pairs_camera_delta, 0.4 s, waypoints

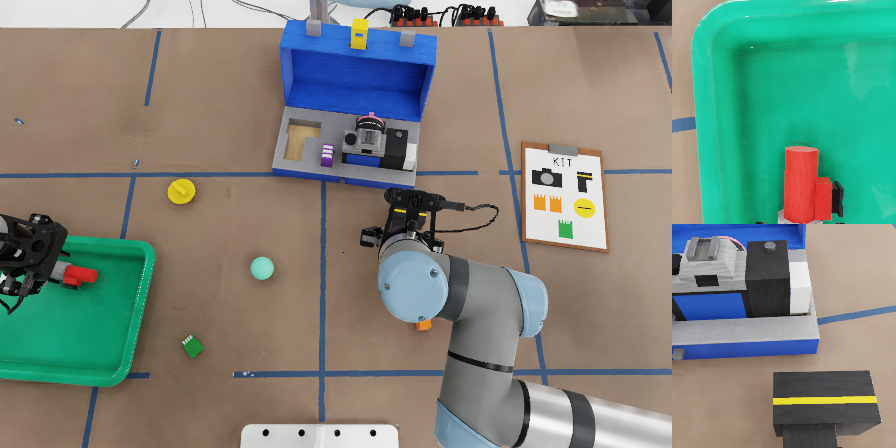R 116 16 793, 9 -19 98, 99 15 -7, 33. L -509 78 792, 1 35 94, -17 92 -34, 49. Camera 821, 0 -35 -94

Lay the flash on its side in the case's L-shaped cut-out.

R: position x=-73 y=-100 z=-56 rotation rx=+0.0 ry=+0.1 rz=+0.4 grip=-32 | L: position x=+146 y=-13 z=-24 rotation rx=-0.6 ry=+10.5 rz=-8.5 grip=-1
